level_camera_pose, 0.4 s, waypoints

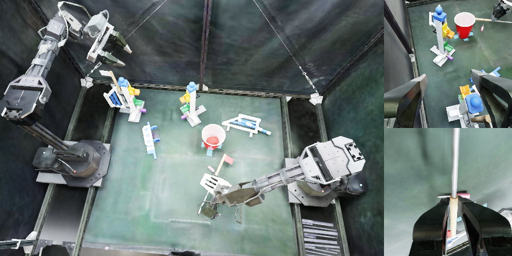R 105 938 190, -11 90 41, -87 -29 41, 10. L -232 644 576, 82 53 -23, -28 0 -96, 60. Camera 984, 1 91 42, 100 -1 0
R526734298489590541413471541010 L442661394582553477472500404060

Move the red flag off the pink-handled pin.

R525733297487590541414469540000 L442661394582553477472500404061
